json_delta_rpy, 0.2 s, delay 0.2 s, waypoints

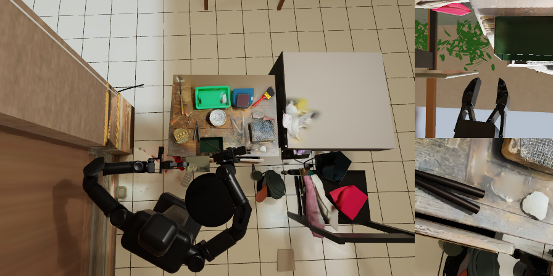R 607 -202 91, 32 -37 -87, -76 -65 0, 47. L 410 64 66, 46 -89 0, 0 0 100, 4. Camera 393 -97 1499, 16 8 -98, 44 -90 0

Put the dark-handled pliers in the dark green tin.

{"right": {"position": {"x": 49.0, "y": -20.6, "z": -50.0}, "rotation": {"roll": 2.3, "pitch": 2.4, "yaw": -10.7}, "grip": 0.49}, "left": {"position": {"x": 0.0, "y": 0.2, "z": -0.5}, "grip": 0.00}}
